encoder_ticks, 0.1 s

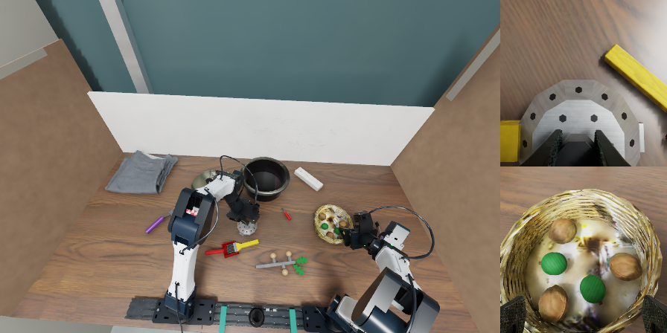R joints -39 75 34 -15 -39 -39, 293 -352 117, 74 21 -64, 23 -97 -4, 69. L joints -19 121 87 -63 30 104, 325 57 69, -24 -45 -86, -86 50 -2, 20. Camera -84 45 882, 67 1 -74, 5 -100 2
1608,2897,2436,1879,1607,1608,69,1834,3422,3042,1332,2391,3236,20

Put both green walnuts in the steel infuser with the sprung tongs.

1535,2922,2480,1855,1553,1535,70,1834,3439,3041,1330,2380,3240,8
